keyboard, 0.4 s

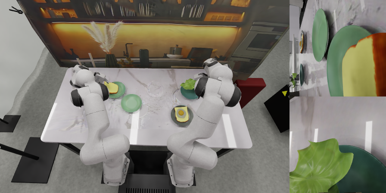R 424 1094 811, -60 79 12, 80 60 3, 8. L -361 1107 823, 85 48 -24, -46 88 12, 76. Camera 1183, -2 85 53, 100 2 0

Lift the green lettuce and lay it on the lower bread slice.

R> x2
